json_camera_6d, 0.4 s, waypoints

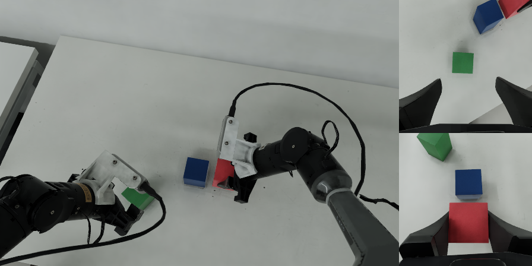R 60 89 708, -51 27 82, 21 -88 42, 48. L -156 132 636, 28 19 94, 78 52 -34, 88. Camera 750, 0 -41 -91
{"right": {"position": [0.060, 0.089, 0.708], "rotation": [-0.837, -0.386, -0.388, 0.210, -0.882, 0.423], "gripper": 0.048}, "left": {"position": [-0.156, 0.132, 0.636], "rotation": [0.553, -0.833, -0.001, 0.785, 0.521, -0.336], "gripper": 0.088}}

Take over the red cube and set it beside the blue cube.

{"right": {"position": [0.063, 0.094, 0.726], "rotation": [-0.860, -0.354, -0.368, 0.200, -0.896, 0.396], "gripper": 0.005}, "left": {"position": [-0.160, 0.123, 0.651], "rotation": [0.615, -0.787, -0.049, 0.751, 0.603, -0.270], "gripper": 0.089}}
